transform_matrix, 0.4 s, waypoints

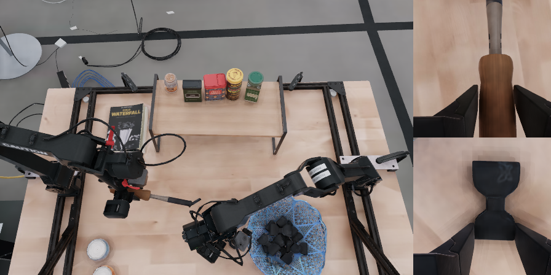R -157 -24 13, 0 -2 -100, -80 60 -1, 33. L -64 213 156, -15 -34 -93, -98 14 11, 30. Camera -306 22 1033, 42 0 -91, -2 -100 0
right matrix: -0.598 -0.802 0.001 -0.157 -0.802 0.598 -0.022 -0.024 0.017 -0.013 -1.000 0.013; gripper: 0.033
left matrix: -0.098 -0.984 -0.152 -0.064 -0.931 0.145 -0.336 0.213 0.353 0.108 -0.929 0.156; gripper: 0.030

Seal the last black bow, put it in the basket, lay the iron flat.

right matrix: -0.610 -0.792 -0.003 -0.157 -0.792 0.610 -0.019 -0.023 0.017 -0.009 -1.000 0.021; gripper: 0.021
left matrix: -0.097 -0.983 -0.153 -0.064 -0.931 0.144 -0.335 0.213 0.352 0.110 -0.930 0.156; gripper: 0.000
